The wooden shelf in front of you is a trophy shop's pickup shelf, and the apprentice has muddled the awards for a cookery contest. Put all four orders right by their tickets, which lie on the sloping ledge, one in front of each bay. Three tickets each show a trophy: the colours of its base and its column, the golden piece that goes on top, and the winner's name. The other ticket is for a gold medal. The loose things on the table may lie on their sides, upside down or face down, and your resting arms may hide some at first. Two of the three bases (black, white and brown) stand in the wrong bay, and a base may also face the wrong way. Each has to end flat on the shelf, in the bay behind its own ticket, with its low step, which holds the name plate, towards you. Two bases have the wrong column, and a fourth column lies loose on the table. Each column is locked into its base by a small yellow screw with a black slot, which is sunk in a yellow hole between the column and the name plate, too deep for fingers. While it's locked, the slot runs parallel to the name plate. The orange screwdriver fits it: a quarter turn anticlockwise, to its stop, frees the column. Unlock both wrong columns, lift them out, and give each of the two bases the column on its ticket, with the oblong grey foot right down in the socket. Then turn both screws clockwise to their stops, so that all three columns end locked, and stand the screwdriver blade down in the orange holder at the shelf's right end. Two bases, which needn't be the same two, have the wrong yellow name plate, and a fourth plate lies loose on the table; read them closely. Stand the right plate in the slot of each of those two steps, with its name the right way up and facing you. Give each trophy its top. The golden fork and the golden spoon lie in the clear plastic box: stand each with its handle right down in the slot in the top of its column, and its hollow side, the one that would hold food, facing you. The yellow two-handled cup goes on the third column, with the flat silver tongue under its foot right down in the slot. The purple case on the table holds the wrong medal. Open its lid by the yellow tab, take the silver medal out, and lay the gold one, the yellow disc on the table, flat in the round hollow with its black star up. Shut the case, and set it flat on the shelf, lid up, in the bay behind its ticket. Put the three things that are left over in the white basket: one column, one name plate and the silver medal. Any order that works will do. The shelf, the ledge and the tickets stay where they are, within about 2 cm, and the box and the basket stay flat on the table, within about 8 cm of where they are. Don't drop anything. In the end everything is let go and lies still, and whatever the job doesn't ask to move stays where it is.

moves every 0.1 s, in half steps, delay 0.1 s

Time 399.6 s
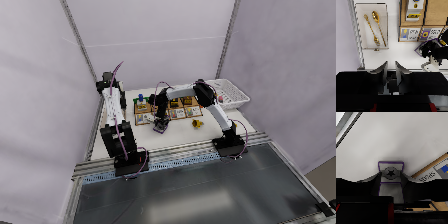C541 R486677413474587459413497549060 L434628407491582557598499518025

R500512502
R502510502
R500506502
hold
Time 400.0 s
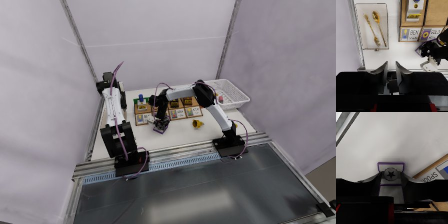C541 R486679413474587459413498550060 L434628407491582557598499518025

hold
R500500502500500498460
R500500502500500498460
R500500502500498498460
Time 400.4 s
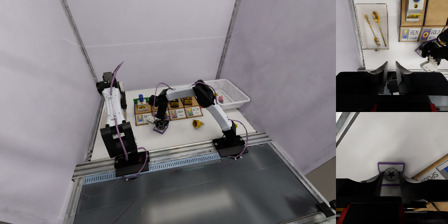C541 R487679413475587459414499550046 L434628407491582557598499518025

R498500502502498500460
R498500502502498500460
R498500502502498500460
hold
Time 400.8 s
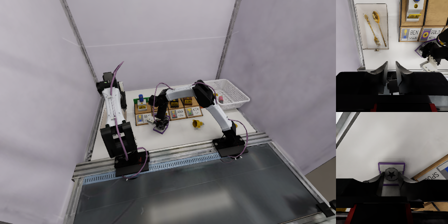C541 R487679413475588459414500550043 L434628407491582557598499518025

hold
hold
hold
hold
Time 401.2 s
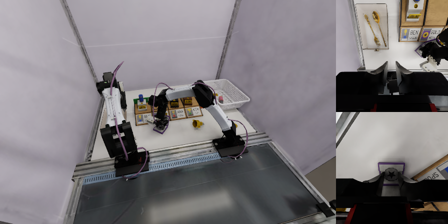C541 R486679413476588459414500550043 L434628407491582557598499518025

R506478499500500498490
R512454497498500496490
R518432498498502498490
R522414498
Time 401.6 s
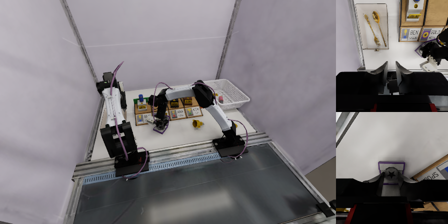C541 R487678414477588459413500550043 L434628407491582557598499518025

R553400487
R580378478
R612352471499502508490
R633344463499504508490
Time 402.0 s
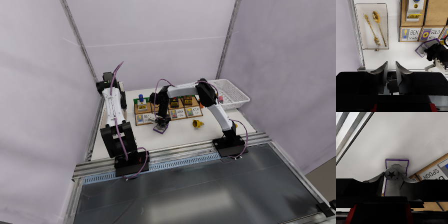C541 R493670412479589459413503549043 L434628407491582557598499518025

R635364487499522508490
R633394507499540506490
R637434541496566502490
R639460565496588500490
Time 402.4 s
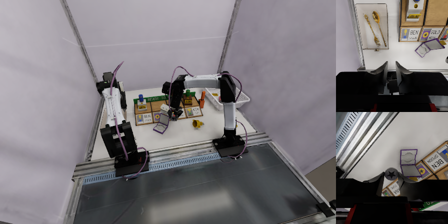C541 R514650411472589463419499559043 L434628407491582557598499518025

R639476581496600502490
R631480590499608506490
R625480590501608508490
R623482588501608508490
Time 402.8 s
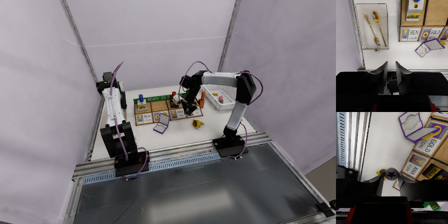C541 R534649423461589478452501588043 L434628407491582557598499518025

R621482589501608508490
R623484588501610508490
R623486590503610508490
R625486588505610510490
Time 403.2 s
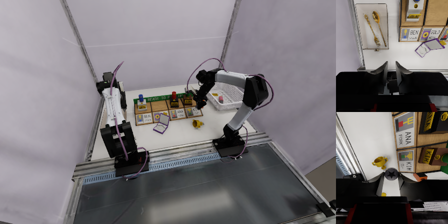C541 R558648440456589505511500599043 L434628407491582557598499518025

R625486590505610510490
R625486590507610509490
R626484592509610507490
R626484594509612507490
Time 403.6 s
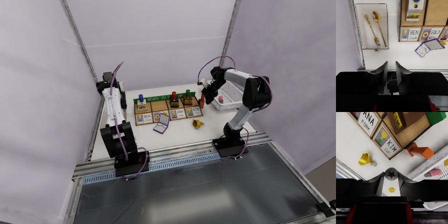C541 R576648451463589525556500583043 L434628407491582557598499518025

R628484598509612505490
R631478604511614505490
R633470608515616505490
R633468608516616502490
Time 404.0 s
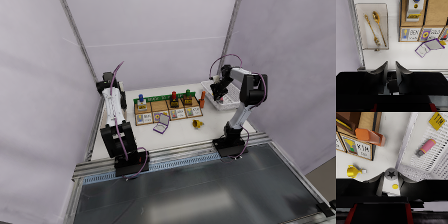C541 R598649465484591539593500537043 L434628407491582557598499518025

R628472614518606502490
R622476621520596502490
R599502631522570502490
R578526639522550500490
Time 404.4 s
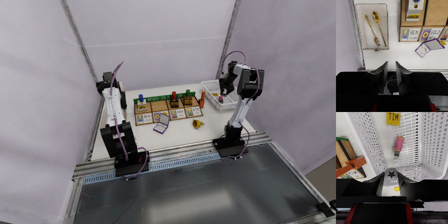C541 R614650478502591542600499498043 L434628407491582557598499518025

R554546637518530500490
R539556637516518500490
R534542625518512500490
R531530614522510498490
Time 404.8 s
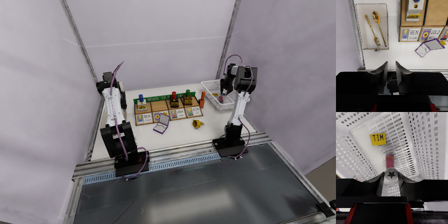C541 R622664495507591540599499484043 L434628407491582557598499518025

R527516590522508498490
R523508572524508498490
R519510552522508498490
R516512541520508498490
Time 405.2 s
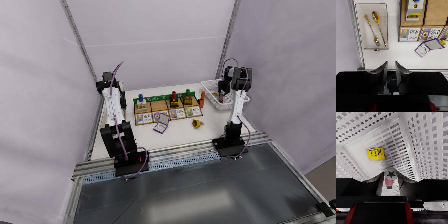C541 R624672505508590542599499483043 L434628407491582557598499518025

R512526525514508499490
R509542511508508501490
R508542501502506502490
R506542495500506502490
